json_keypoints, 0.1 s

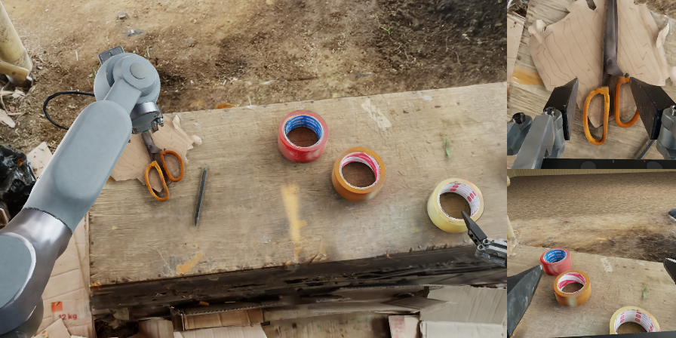R 417 -322 275, 92 26 -28, 27 -96 -1, 101. L 699 233 103, 24 8 -97, 30 -96 0, 45. Camera 112 93 1192, 41 -6 -91, -14 -99 0
{"right": {"points": [306.4, -353.8, 308.8, 400.7, -263.7, 276.0, 433.8, -380.5, 274.9]}, "left": {"points": [670.4, 223.1, 218.8, 708.4, 201.5, 102.5, 689.1, 263.5, 102.8]}}

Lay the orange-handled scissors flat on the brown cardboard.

{"left": {"points": [666.1, 218.2, 229.9, 705.0, 194.9, 114.0, 686.4, 258.1, 113.8]}}
